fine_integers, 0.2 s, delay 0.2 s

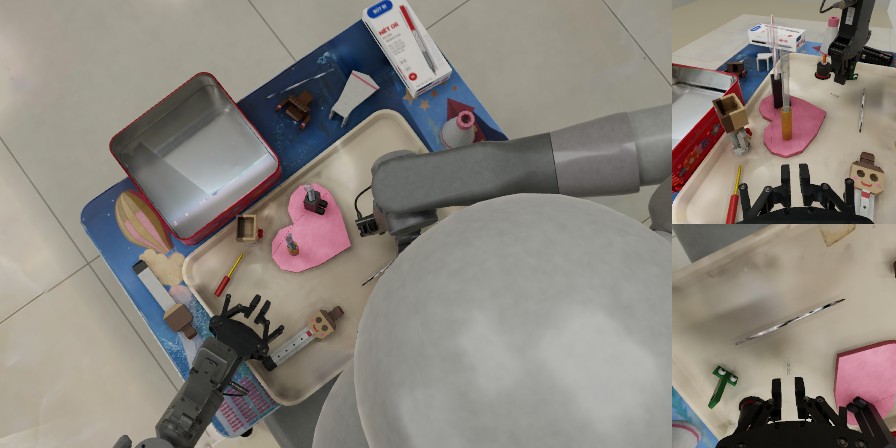R 216 -96 51, 1 0 -100, 33 94 0, 12. L 227 120 67, 38 -86 -35, -91 -41 0, 9. Camera 107 74 1241, 13 -9 -99, -59 -81 0
21575,-9637,5108,5269,30899,18,1248,22700,11965,6661,18187,-11781,12624,888

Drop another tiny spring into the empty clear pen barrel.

21465,-9360,3415,5227,30943,39,1166,22703,11970,6660,18192,-11776,12633,820
